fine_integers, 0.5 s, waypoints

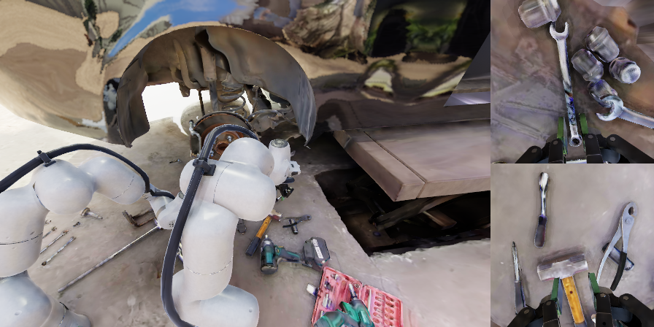R 547 -517 169, 13 -10 -99, -57 -82 1, 38. L 398 -117 -22, -1 0 -100, -69 -72 0, 20. Camera -244 -368 980, 79 2 -61, 2 -100 0
54710,-51717,16919,29362,-9098,2430,3807,39835,-11695,-2159,29141,-11729,-99,1995

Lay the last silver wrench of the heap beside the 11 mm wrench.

54713,-51710,16916,29370,-9109,2424,3761,39829,-11733,-2507,29165,-11735,-64,1988
